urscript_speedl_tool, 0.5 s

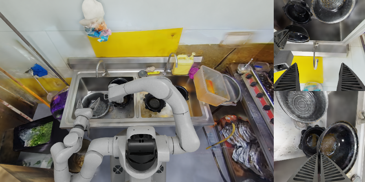R -133 1043 577, -3 87 49, -6 -49 87, 4. L -317 875 454, -1 37 93, -100 4 -2, 119. Camera 1339, 1 86 51, 100 -1 0

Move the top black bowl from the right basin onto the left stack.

speedl(in_tool([0.000, -0.033, 0.059, 0.00, 0.00, 0.00]), a=5) # right
rq_move(255) # right
speedl(in_tool([0.000, 0.000, 0.000, 0.00, 0.00, 0.00]), a=5) # left
rq_move(3) # left
